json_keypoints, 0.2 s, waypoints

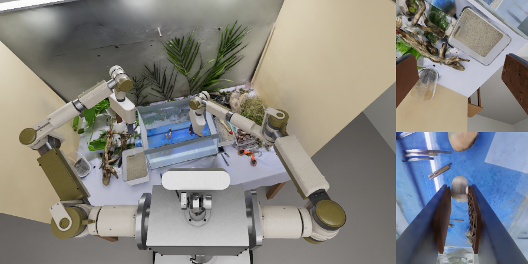R 568 53 92, -5 25 -97, -97 -25 -1, 16. L 452 354 327, -17 15 -98, -70 -72 1, 80. Camera -148 -18 1255, 52 3 -85, 1 -100 -2
{"right": {"points": [573.7, 24.0, 208.4, 585.1, 57.9, 92.4, 550.5, 49.1, 92.0]}, "left": {"points": [471.9, 336.0, 444.2, 417.4, 317.9, 327.7, 486.7, 389.4, 326.7]}}

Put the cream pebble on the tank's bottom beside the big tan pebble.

{"right": {"points": [570.6, 24.6, 167.9, 579.6, 57.8, 51.8, 547.6, 49.6, 51.6]}, "left": {"points": [472.4, 333.1, 443.8, 417.4, 315.0, 327.5, 486.7, 386.6, 326.2]}}
